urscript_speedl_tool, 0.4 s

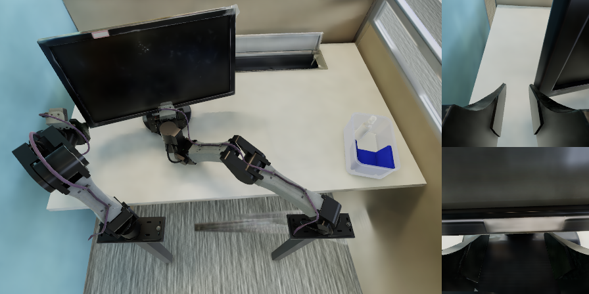R -214 830 642, -28 0 96, 96 3 28, 86. L -496 757 534, -8 12 99, 100 -4 8, 35. Camera 870, 1 86 51, 100 -2 0

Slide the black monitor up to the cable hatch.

speedl(in_tool([-0.004, 0.001, 0.030, 0.01, 0.01, -0.01]), a=5) # right
rq_move(0) # right
speedl(in_tool([-0.001, 0.007, 0.005, 0.00, -0.01, 0.01]), a=5) # left
rq_move(154) # left
